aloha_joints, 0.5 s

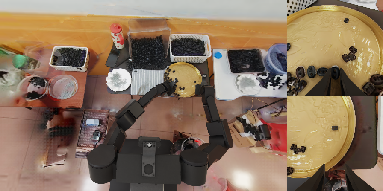R joints -30 41 22 -89 -44 -17 79, 504 -367 81, 42 0 -91, -1 -100 -1, 34. L joints 45 10 -50 49 27 -17 -32, 540 -208 27, 41 -70 -58, -86 -50 0, 14. Camera 50 34 1208, 33 -1 -95, 3 -100 2
[0.782, 0.169, -0.877, 0.851, 0.465, -0.296, -0.561, 0.14, -0.519, 0.724, 0.389, -1.558, -0.771, -0.289, 1.380, 0.34]

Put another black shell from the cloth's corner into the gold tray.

[0.782, 0.169, -0.877, 0.849, 0.471, -0.295, -0.558, 0.50, -0.519, 0.724, 0.389, -1.558, -0.771, -0.289, 1.380, 0.35]
